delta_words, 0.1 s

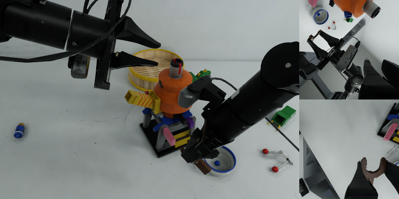R 92 355 249, -46 89 4, 56 26 78, 45. L 3 182 314, 89 40 21, 14 -69 71, 27. Camera 515, 1 67 74, 100 -1 0

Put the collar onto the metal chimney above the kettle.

R right 1 up 8 away 4 tipnear 5 cw 11 tipleft 5 close 11 L right 0 tipaway 0 close 1
